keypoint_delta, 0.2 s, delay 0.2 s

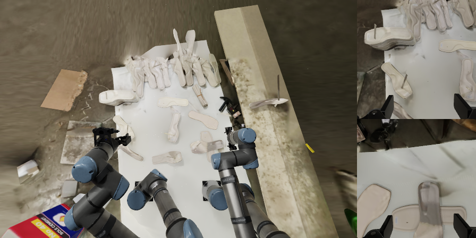R 329 1033 79, -1 100 2, 15 2 -99, 87. L -305 788 83, 0 88 47, 100 0 1, 88. Camera 1215, 0 98 21, 100 0 0

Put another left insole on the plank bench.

R468590472500502500500498491
